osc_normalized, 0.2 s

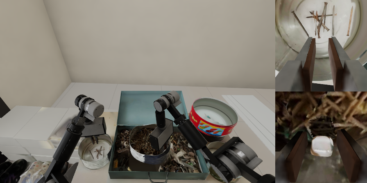R 517 -140 105, -14 -16 -98, 76 -65 0, 29. L 552 236 128, 0 0 -100, 14 -99 0, 13. Base. Camera 130 -2 777, 81 1 -59, 1 -100 0

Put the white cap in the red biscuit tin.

[-0.002, 0.006, -0.001, -0.003, 0.003, -0.002, 0.19, 0.000, 0.000, 0.000, 0.000, 0.000, 0.000, 0.67, 0.000, 0.000, 0.000]
